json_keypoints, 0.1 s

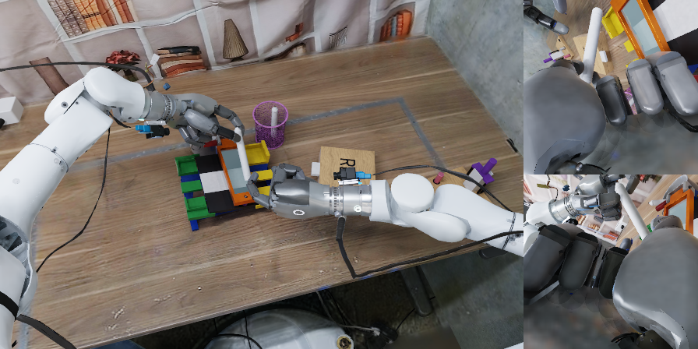R 493 -46 188, 96 23 -18, 19 -96 -19, 34, tips -36 -147 228, -31 -187 228, -10 -145 131, 11 -149 125, 27 -153 115. L 575 -13 216, -61 -64 -46, 74 -27 -61, 13, tips -24 153 231, -25 175 231, -4 146 139, 19 148 135, 33 153 123. Camera 48 86 875, 53 -15 -83, -27 -96 0
{"right": {"points": [377.8, -73.2, 209.1, 487.5, -20.1, 192.6, 497.9, -71.9, 182.6], "thumb": [-35.9, -147.4, 228.1], "index": [-31.1, -187.3, 228.2], "middle": [-9.7, -144.7, 131.2], "ring": [10.7, -148.9, 125.2], "little": [27.3, -152.6, 114.7]}, "left": {"points": [648.5, 64.5, 271.8, 587.5, -17.1, 206.2, 562.6, -8.0, 226.6], "thumb": [-24.5, 153.2, 231.3], "index": [-25.2, 174.6, 231.3], "middle": [-3.8, 145.9, 139.3], "ring": [18.6, 147.9, 135.1], "little": [32.7, 152.7, 122.8]}}

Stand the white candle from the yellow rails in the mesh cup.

{"right": {"points": [368.2, -84.2, 216.7, 478.7, -33.0, 198.4, 487.7, -86.9, 186.8], "index": [-30.8, -186.4, 228.0], "little": [27.2, -152.8, 114.6]}, "left": {"points": [648.3, 64.5, 271.7, 582.4, -15.4, 210.2, 567.5, -9.9, 222.4], "ring": [18.6, 147.8, 135.2]}}
